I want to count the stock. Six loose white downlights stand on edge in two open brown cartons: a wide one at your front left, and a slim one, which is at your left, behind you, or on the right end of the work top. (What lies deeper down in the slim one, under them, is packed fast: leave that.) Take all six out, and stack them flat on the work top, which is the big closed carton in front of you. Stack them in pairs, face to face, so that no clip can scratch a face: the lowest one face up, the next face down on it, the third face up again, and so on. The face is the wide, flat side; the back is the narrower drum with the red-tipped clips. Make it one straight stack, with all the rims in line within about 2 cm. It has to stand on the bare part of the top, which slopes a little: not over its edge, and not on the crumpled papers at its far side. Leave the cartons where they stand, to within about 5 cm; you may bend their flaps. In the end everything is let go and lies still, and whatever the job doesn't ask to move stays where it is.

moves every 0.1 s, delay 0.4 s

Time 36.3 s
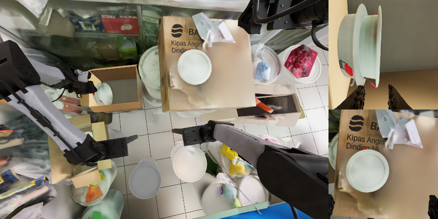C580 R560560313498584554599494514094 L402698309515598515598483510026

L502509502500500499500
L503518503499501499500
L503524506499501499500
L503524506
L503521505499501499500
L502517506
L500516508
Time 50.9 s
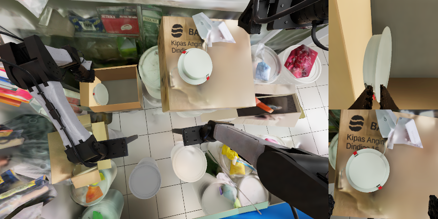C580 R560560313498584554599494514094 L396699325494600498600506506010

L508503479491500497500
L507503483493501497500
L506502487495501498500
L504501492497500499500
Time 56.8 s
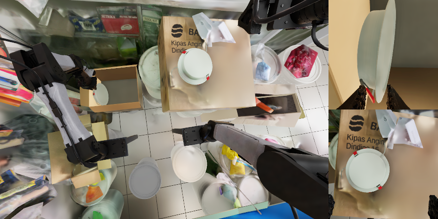C580 R560560313498584554599494514094 L395709315498599485600503509023

L501516498499500499500
L501520497
L502524494
L506526487495500498500
L508525483494500498500
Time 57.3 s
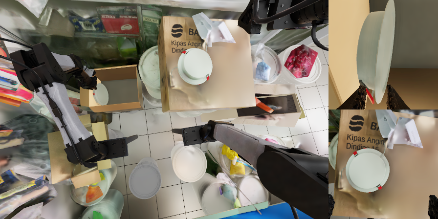C580 R560560313498584554599494514094 L395709317498599487600504509023

L508521485495500498500
L507518486495500498500
L507517486495500498500
L507518486495500498500
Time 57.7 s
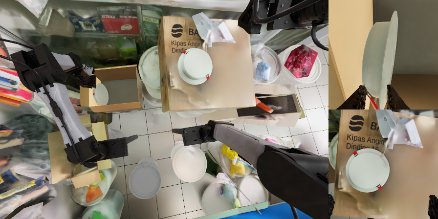C580 R560560313498584554599494514094 L394711318497599488599504509023

L507515486495500498500
L506510488496500498500
L503503494
L501499498
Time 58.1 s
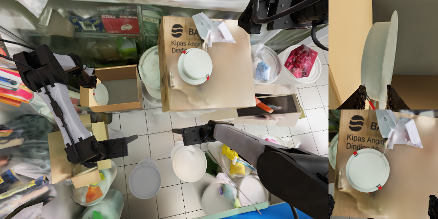C580 R560560313498584554599494514094 L394713317498599487599504509023

L501498499
L501498499
L501499498
hold
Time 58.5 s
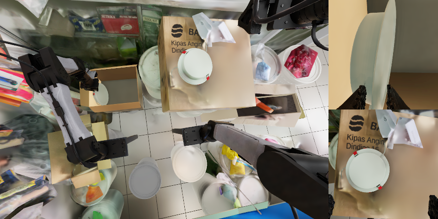C580 R560560313498584554599494514094 L396715315499599484600503509023

hold
hold
hold
hold
L501499500500500500477
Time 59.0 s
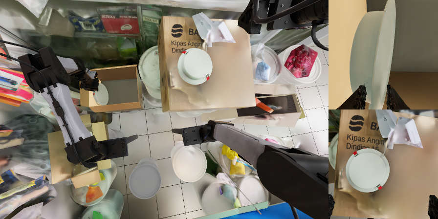C580 R560560313498584554599494514094 L396715314499599483600502509023

L503498501500500500477
L505498501500500500491
L504498501
L503492499
L501486497499500503500
L503467495498500503497
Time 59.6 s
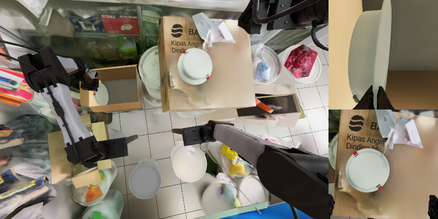C580 R560560313498584554599494514094 L397715314502599484600499510005

L501449497497500504500
L503424504499499503500
L504406514502499504500
L511400528512494500498
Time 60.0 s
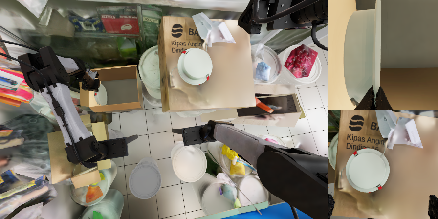C580 R560560313498584554599494514094 L400715312504598482599497510003

L519404538520490497498
L533413546532482488498
L545419552542477480498
L559422555547476473498
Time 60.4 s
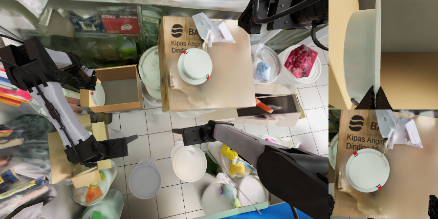C580 R560560313498584554599494514094 L401689314504599485599498514003

L565419561552478469498
L569413563552483467498
L571405562553486465498
L568396557550491464498
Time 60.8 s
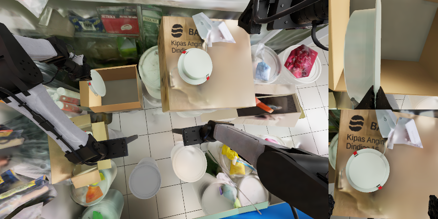C580 R560560313498584554599494514094 L412670319518598510593480530003

L566389550549494463498
L563382541546500463498
L562377532544504463498
L564376521540510465498
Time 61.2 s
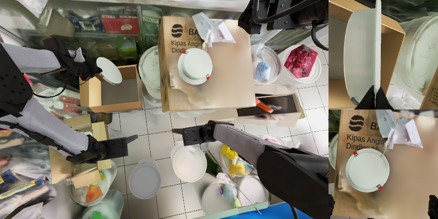C580 R560560313498584554599494514094 L433654327539579548574442535003

L565376511538515467498
L571382499534522471498
L574390489531526475498
L580403480528531480498
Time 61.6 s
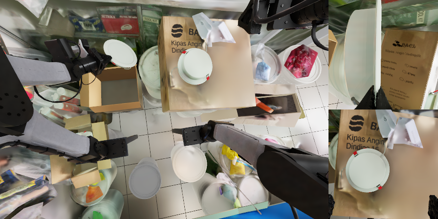C580 R560560313498584554599494514094 L453631334560542568542411519003

L584414474525533484498
L587427472524533488498
L588435474524532490498
L588449476523528492498
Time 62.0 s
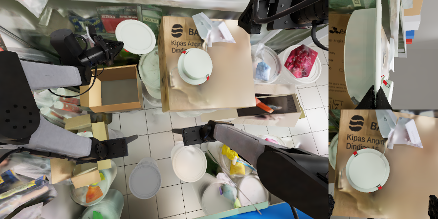C580 R560560313498584554599494514094 L472613334578518560521402503003

L587465477520525492498
L579485477515519493498
L572496479513515494498
L550504486511509495498
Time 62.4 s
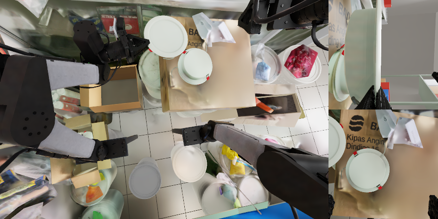C580 R560560313498584554599494514094 L504602325595505530508401491003

L532506495510504495498
L514501503510500495498
L505496509511498495498
L503483509514498494498
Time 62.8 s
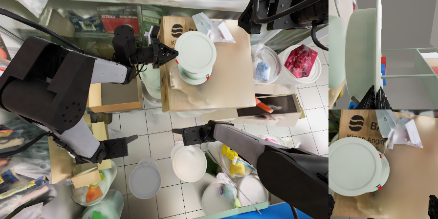C580 R560560313498584554599494514094 L527612316599506510507400495003

L503482508513498494498
L503481507512498495498
L503481506512498495498
L503481506512498495498
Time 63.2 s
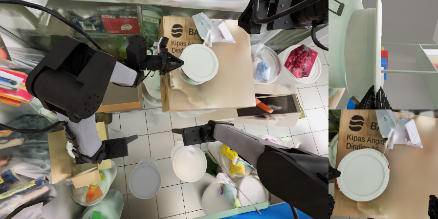C580 R560560313498584554599494514094 L528617316599507509508400497003

L503481506512498495498
L502481507512498495498
L502481505511498495498
L501482503510499495498
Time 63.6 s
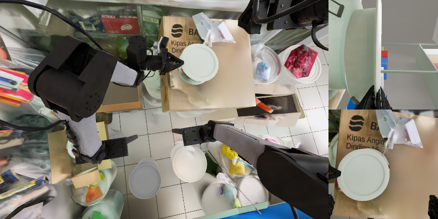C580 R560560313498584554599494514094 L528617316599507509507400497003

L501484500509501496498
L500487500507501497498
L500491499505501498498
L500494498503501499498
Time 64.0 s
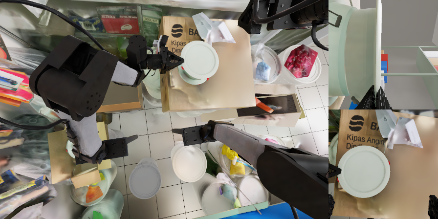C580 R560560313498584554599494514094 L528616318599505512506400493003

L500497498
L500498498
L500499498
L500499498
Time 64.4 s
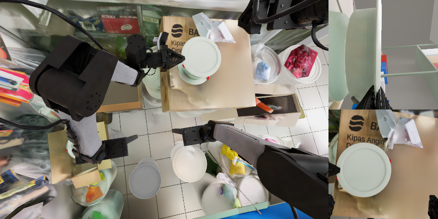C580 R560560313498584554599494514094 L529613319599502513504401488003

L500499498
L500499498
hold
hold
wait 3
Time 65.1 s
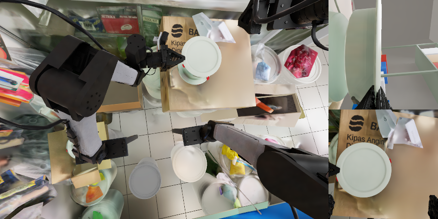C580 R560560313498584554599494514094 L529613318599502512504401487003

L500501500
L501502500
L502506501498500500498
L503509501
L503513502497500501498
L503516503497500501498
L503519503496500502498
L502521503495500502498
L502519502496500502498
L502516502496500501498
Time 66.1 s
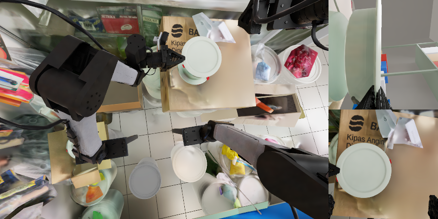C580 R560560313498584554599494514094 L529613318599502512504401487003

L502515502497500501498
L502514502497500501498
L501513502497500501498
L501512501497500501498
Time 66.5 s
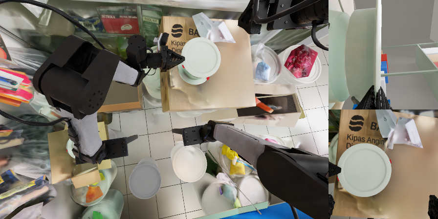C580 R560560313498584554599494514094 L529615319599503512504401488003

L501510501
L501506500
L501502500
hold
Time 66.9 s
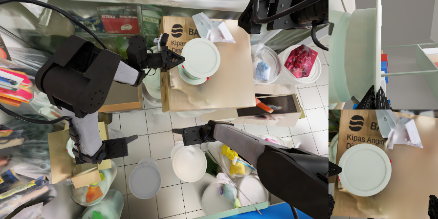C580 R560560313498584554599494514094 L529617319599504512505401490003

hold
L500500500499500500524
L500500500499500500524
L500501500499500500518
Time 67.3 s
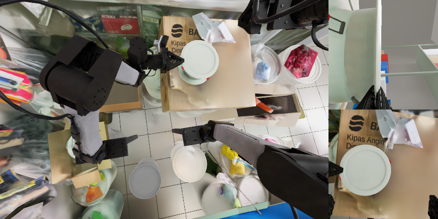C580 R560560313498584554599494514094 L529618319599504512505401490006

L499503498
L473511494497500505500
L448518490496500508500
L430528485493495516500
L422529486493489521500
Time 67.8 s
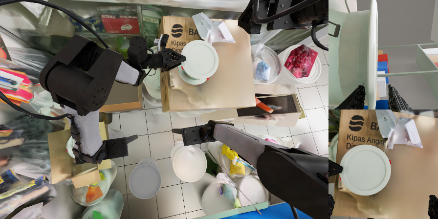C580 R560560313498584554599494514094 L529617319599503511504401489026

L428529477494488526500
L433536468493490530500
L429546460490490536500
L423553454488490540500
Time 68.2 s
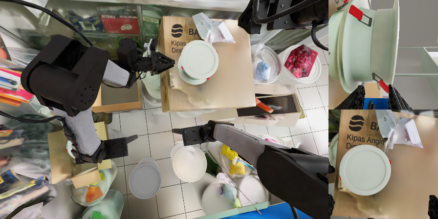C580 R560560313498584554599494514094 L510623318597516519518402495026

L416552444486493544500
L412550436484496547500
L409543429482501548500
L408537423480504549500
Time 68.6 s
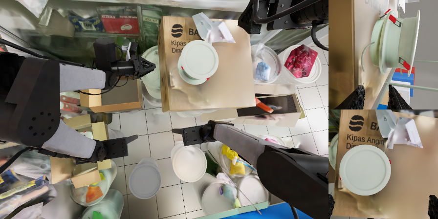C580 R560560313498584554599494514094 L489629312584544531546411500026

L409530418476508548500
L410521416475511546500
L411511417473513544500
L411501419472514543500
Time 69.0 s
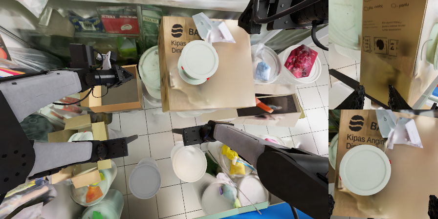C580 R560560313498584554599494514094 L465637303559574533576435509026

L412493420470515541500
L413488419467516540500
L417483418465515536500
L421479419463513533500
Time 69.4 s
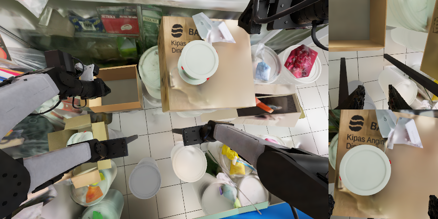C580 R560560313498584554599494514094 L438641287522596518596475513026

L437479428467509525500
L452480437471506518500
L474484452478504510500
L489487463483503505500
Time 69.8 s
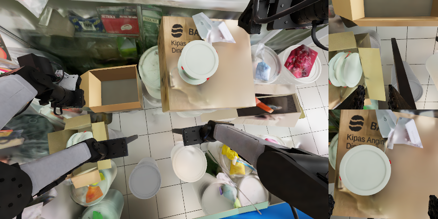C580 R560560313498584554599494514094 L409638270483598493598517505026

L499490471486503501500
L502491474488502499500
L504492475489501499500
L504492475489501499500
